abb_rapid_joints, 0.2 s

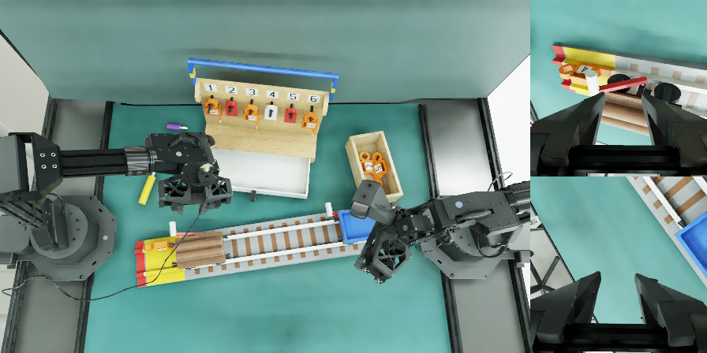R joints 11 -29 41 7 48 42, -76 -179 202, -18 43 -88, 78 -49 -40, 32. L joints 16 4 22 -9 81 -81, 42 175 122, -23 23 -95, 12 -96 -26, 34. Camera -198 26 1035, 33 -2 -94, -1 -100 1
T_ROB_R: MoveAbsJ [11.1,-29.2,40.5,6.5,48.2,42.1], vmax, fine, tool0;
T_ROB_R: g_MoveTo 31.8;
T_ROB_L: MoveAbsJ [15.8,4.2,21.6,-9.3,80.8,-80.6], vmax, fine, tool0;
T_ROB_L: g_MoveTo 34.2;

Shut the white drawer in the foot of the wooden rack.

T_ROB_R: g_MoveTo 32.0;
T_ROB_L: MoveAbsJ [10.0,7.6,18.0,-0.6,75.5,-85.0], vmax, fine, tool0;
T_ROB_L: g_MoveTo 35.8;
